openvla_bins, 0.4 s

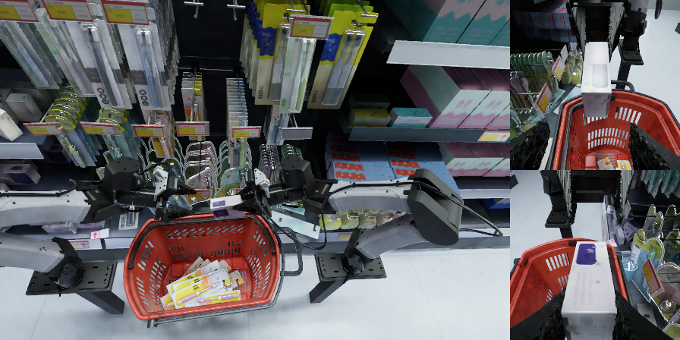R -50 91 773, -96 21 16, -7 -77 63, 32. L -176 88 760, 93 16 34, 8 79 -61, 65. Camera 804, 9 -60 -79

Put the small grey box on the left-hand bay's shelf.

128 128 128 129 129 128 58 128 128 128 128 128 128 174
